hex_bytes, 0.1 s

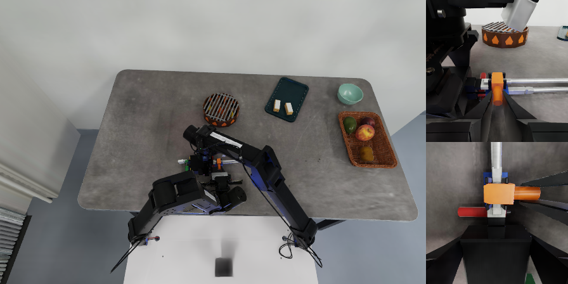R -20 959 429, -1 100 2, 9 2 -100, 76. L 45 944 401, -7 29 95, 100 1 7, 11. Camera 979, 2 87 49, 100 -2 0

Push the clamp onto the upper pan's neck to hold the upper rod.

8008008008008008009A580780281880D8067EAFFF
